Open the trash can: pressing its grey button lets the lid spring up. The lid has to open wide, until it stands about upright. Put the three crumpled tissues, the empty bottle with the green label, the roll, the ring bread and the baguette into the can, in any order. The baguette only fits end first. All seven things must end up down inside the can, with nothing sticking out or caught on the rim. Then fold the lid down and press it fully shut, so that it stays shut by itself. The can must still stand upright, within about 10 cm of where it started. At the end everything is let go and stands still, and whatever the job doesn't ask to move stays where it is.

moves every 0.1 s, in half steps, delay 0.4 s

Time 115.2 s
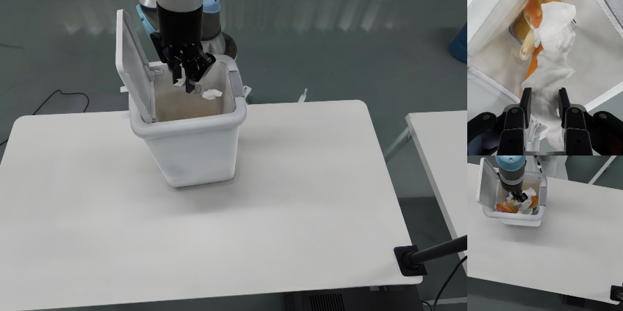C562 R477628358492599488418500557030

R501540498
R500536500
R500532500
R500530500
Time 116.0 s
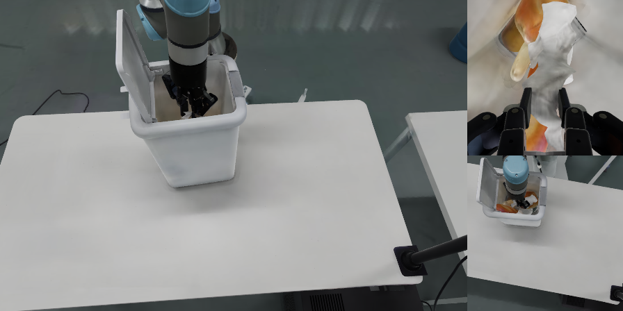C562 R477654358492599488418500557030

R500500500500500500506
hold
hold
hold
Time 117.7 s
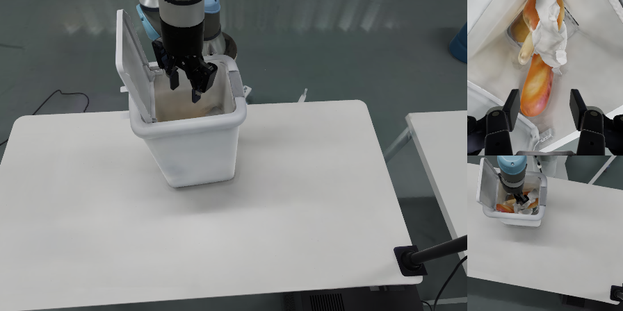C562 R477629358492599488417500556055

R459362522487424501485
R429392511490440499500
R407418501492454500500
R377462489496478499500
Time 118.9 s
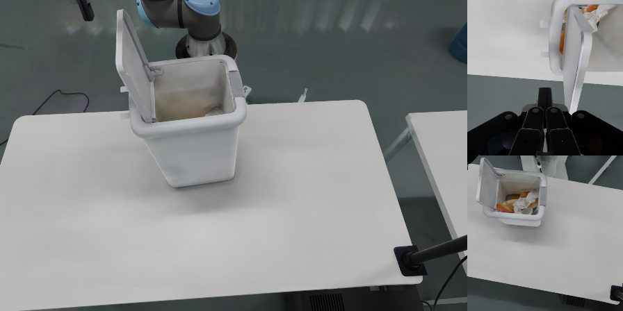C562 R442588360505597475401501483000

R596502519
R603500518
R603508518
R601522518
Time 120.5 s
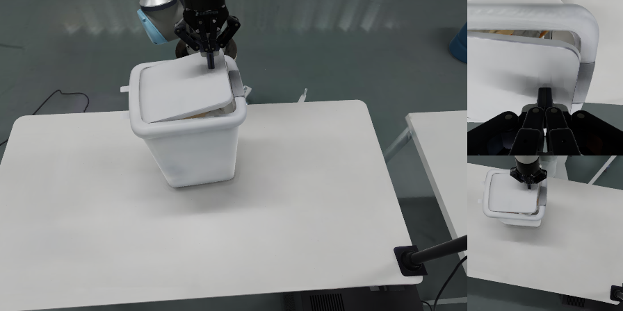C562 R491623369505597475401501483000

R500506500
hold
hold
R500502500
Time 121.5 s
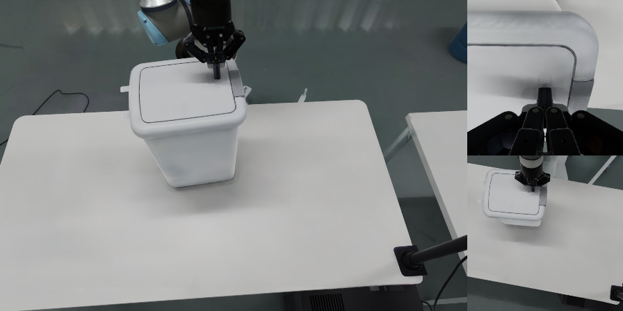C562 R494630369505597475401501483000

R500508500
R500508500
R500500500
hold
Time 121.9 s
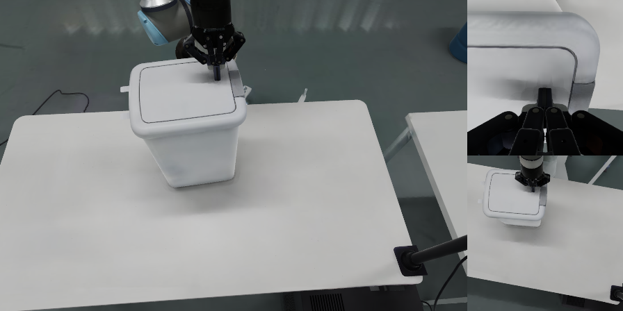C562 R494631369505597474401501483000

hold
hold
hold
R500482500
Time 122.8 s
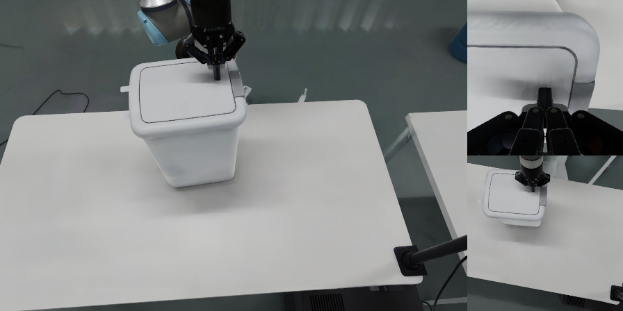C562 R494630369505597475401501483000

R541454612500500500540
R541462606500500500540
R529476578500500500535
R521484555500500500522
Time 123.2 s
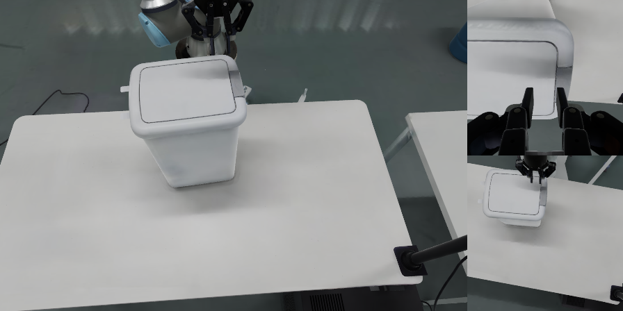C562 R497616377505596474401501484033

R509492523500500500509
R506496510
hold
hold
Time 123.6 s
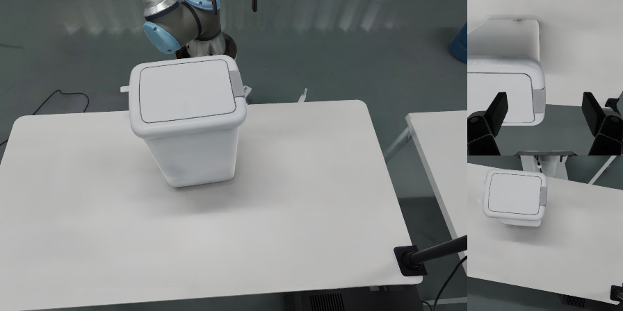C562 R503610394505597474401501483082

hold
hold
hold
hold
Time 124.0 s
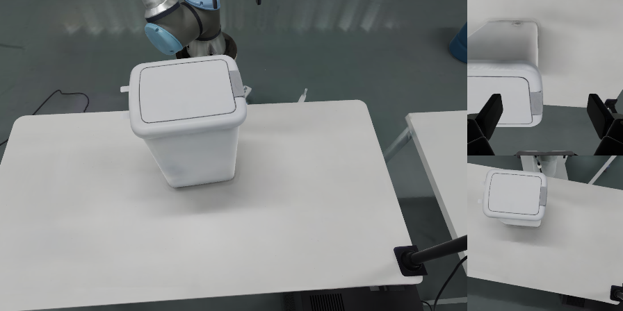C562 R504609396505597474401501483087

hold
hold
hold
hold
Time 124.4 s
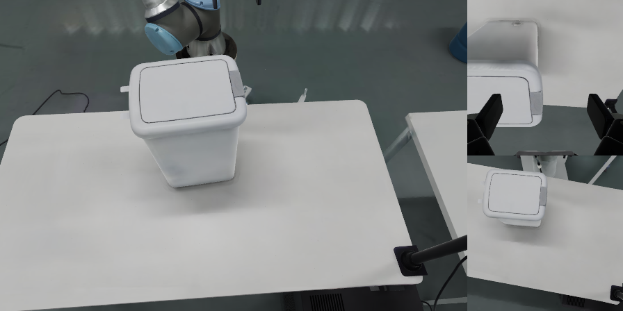C562 R504609396505597474401501483087

hold
hold
hold
hold
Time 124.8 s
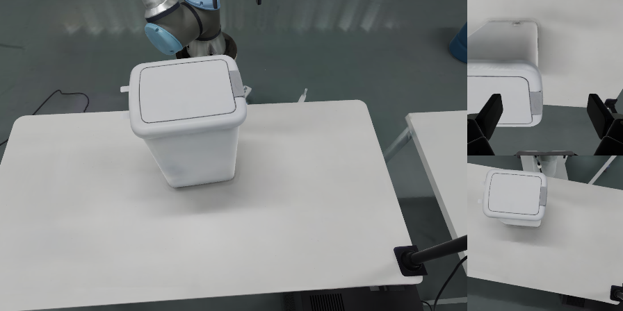C562 R504609396505596474401501483087

done
